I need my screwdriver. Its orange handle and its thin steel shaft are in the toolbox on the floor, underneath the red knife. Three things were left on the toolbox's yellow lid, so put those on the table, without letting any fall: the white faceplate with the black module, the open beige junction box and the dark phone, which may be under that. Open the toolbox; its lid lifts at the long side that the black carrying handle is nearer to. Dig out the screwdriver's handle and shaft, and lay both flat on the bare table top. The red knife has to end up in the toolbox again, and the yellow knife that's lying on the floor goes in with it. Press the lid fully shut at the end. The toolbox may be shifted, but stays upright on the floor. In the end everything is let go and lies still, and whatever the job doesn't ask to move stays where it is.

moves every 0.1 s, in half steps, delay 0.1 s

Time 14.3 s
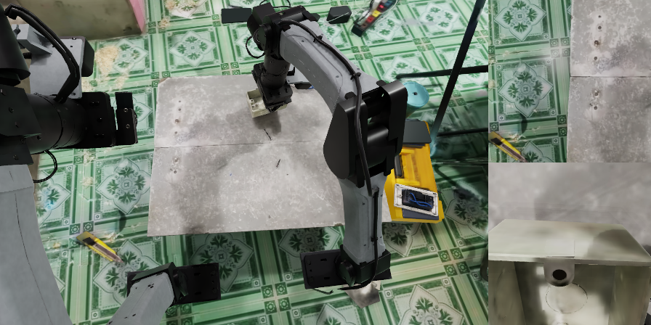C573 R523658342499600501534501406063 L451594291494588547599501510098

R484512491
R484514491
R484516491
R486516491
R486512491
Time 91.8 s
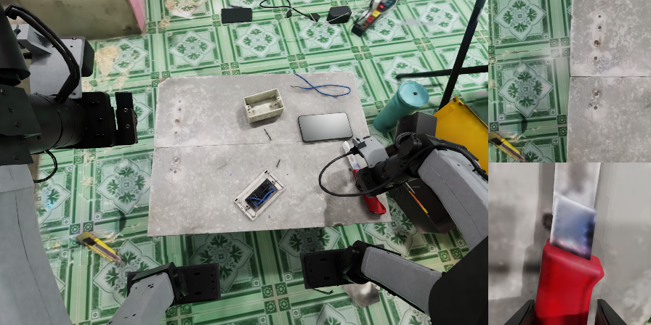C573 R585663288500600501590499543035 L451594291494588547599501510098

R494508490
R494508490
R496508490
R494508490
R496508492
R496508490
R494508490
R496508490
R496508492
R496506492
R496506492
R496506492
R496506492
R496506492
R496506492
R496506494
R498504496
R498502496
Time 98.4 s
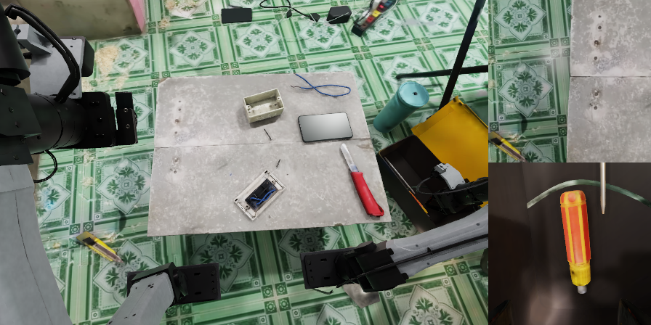C573 R661704286491600496589509545060 L451594291494588547599501510098

R516530497
R520524499
R518524499
R516522499
R518520499
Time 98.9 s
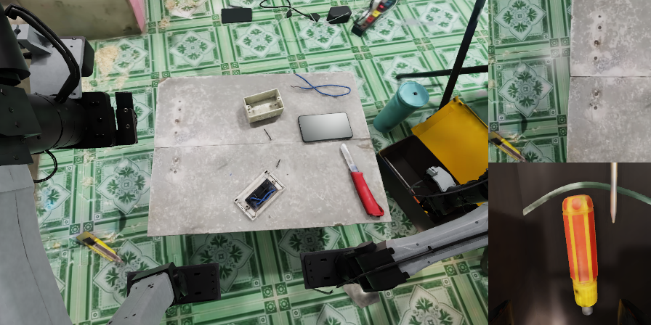C573 R660709285491599496589510545060 L451594291494588547599501510098

R520518499
R518518499
R518516501
R520510501
R520506501
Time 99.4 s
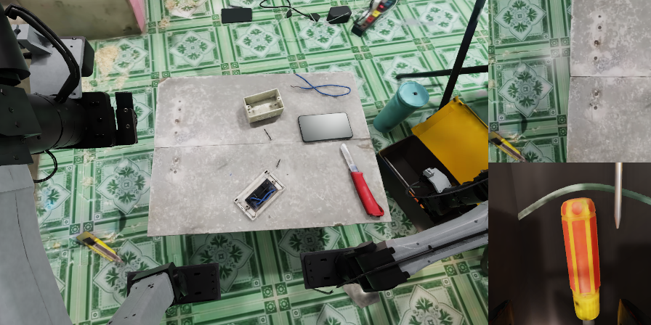C573 R660712285491600496589510545060 L451594291494588547599501510098

R520504501
R518504501
R518502501
R518502501
R518502499
R518502499
R518502501
R518502499
R518502499
R518502501
R518502501
R518502501
R518502499
R518502501
R516502499
R514502499
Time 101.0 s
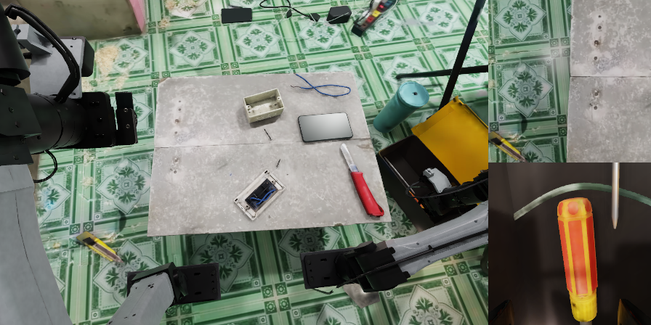C573 R661713285491600496589509545060 L451594291494588547599501510098

R514502499
R514502499
R514502499
R514502499
R514500499
R510500498
R506500500
R504500502
R504500502
R507510514492502502500
R509520526482502503500
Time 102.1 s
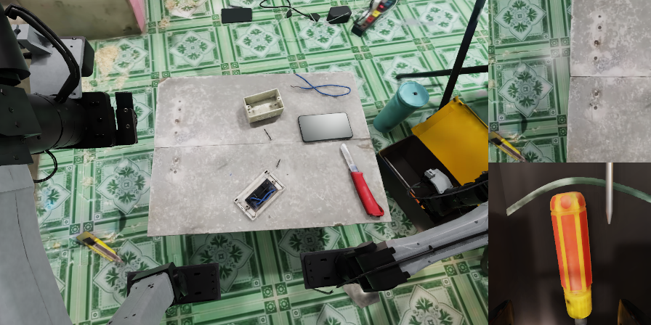C573 R663713286492600497589508545060 L451594291494588547599501510098

R503532524480502503500
R497536518480504499500
R507534518486502495500
R513520519490502492500
R500500500500500500500
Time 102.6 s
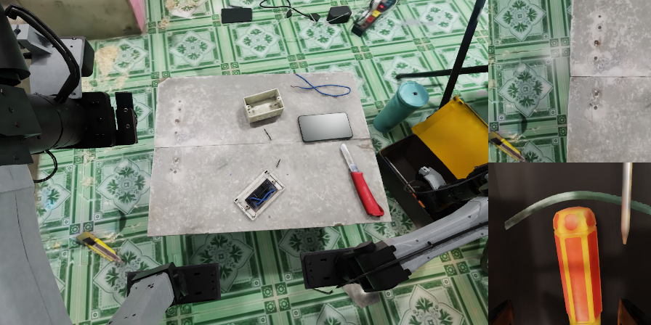C573 R661719287486598489588517544060 L451594291494588547599501510098

R500500500
R496486500
R496486500
R506484506500496490500
R513482515503492480500
R517476519503490474500
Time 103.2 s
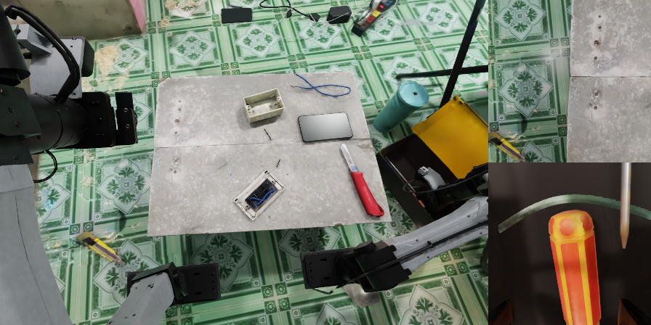C573 R662722288491599491589512545060 L451594291494588547599501510098

R521464517501490472500
R519458517499492478500
R513458511499494486500
R510476504498496490500
R508488502498496492500
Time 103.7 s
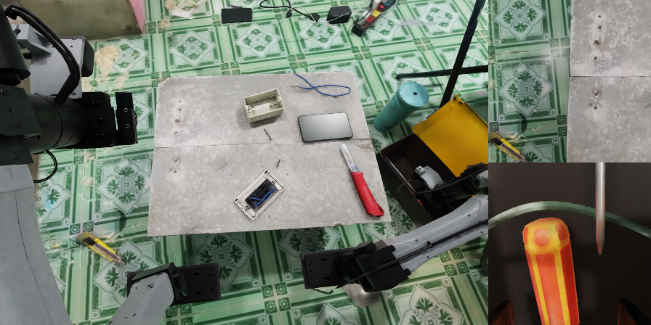C573 R664721290500600493588503547060 L451594291494588547599501510098

R506490502496498494500
R502496500
R500502498
R500508500
R500508498
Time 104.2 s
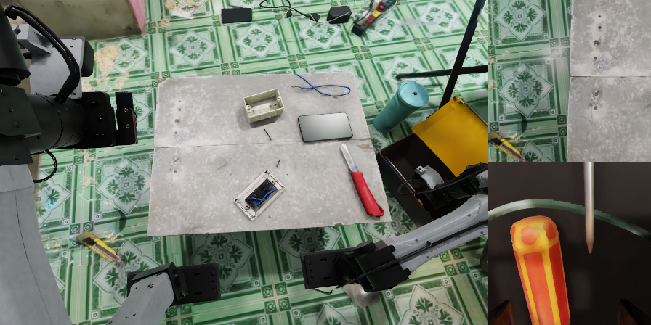C573 R665721290502600494588501548060 L451594291494588547599501510098

R496514498
R500516498
R502514500
R502508500
hold
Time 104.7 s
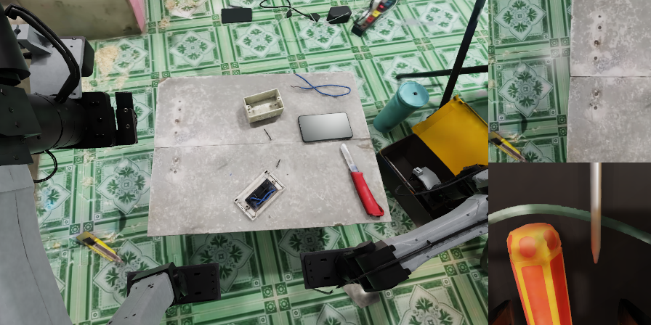C573 R664724289501600493588502548060 L451594291494588547599501510098

hold
hold
R502500500498498498460
R500500502498498498460
R498500502500498500462
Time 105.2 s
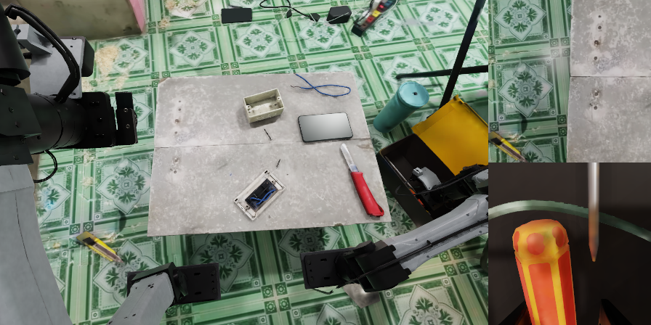C573 R665724289502600492588502548024 L451594291494588547599501510098

R498500502500498500477
R498500502500498500477
R496500502500498500477
hold
R496500500
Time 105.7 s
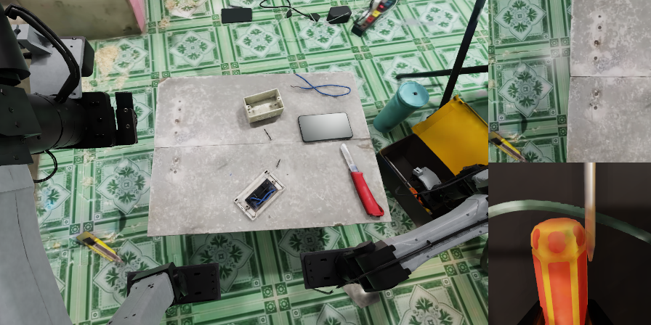C573 R666724290503600493587501548024 L451594291494588547599501510098

R494500500
R494500500
R494500500
R494500500
R494500500
R494500500
R494500500
R496500498
R496500498
R496500498
R496500498
R496500498
R496500498
R496500498
R496500498
R496500498
R496500498
hold
R496500498
hold
R496468500
R494436502
R498390508
R519346521504502492490
R525322529507502488490
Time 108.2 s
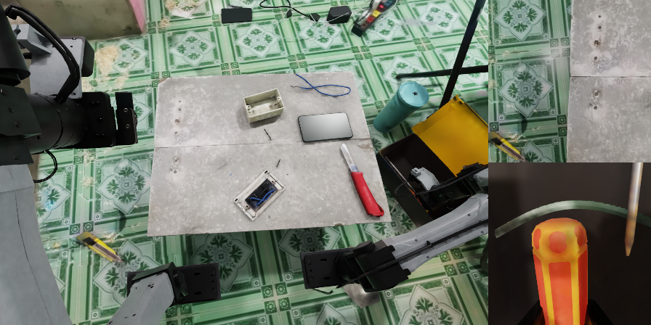C573 R660714288497599489586508550024 L451594291494588547599501510098

R521326527507504488490
R497338522506504490490
R481346517506506492490
R459354516506506492490
R447358517506506492490
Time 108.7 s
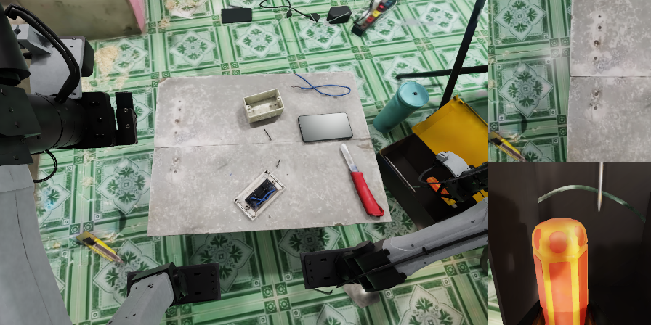C573 R655682291500600490586505551024 L451594291494588547599501510098

R425374516506508492490
R413386516508508492490
R413410512508510494490
R422430508506512496490
R428444506506512496490
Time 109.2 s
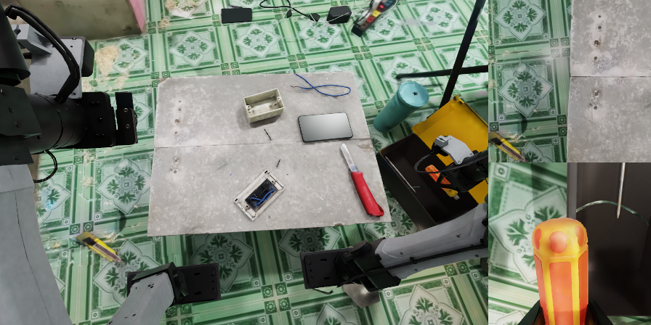C573 R639665293502600491586503551024 L451594291494588547599501510098

R450458506506512498490
R448458505508510498490
R438458507508510498490
R422454506508510498490
R443460511510510498490
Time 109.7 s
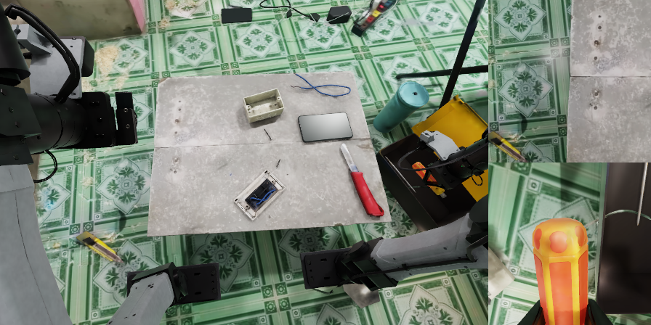C573 R623659293502600491586503551024 L451594291494588547599501510098

R443460509510512498490
R434462507508510500490
R420458506508510500490
R441464509508510500490
R442464507508512500490
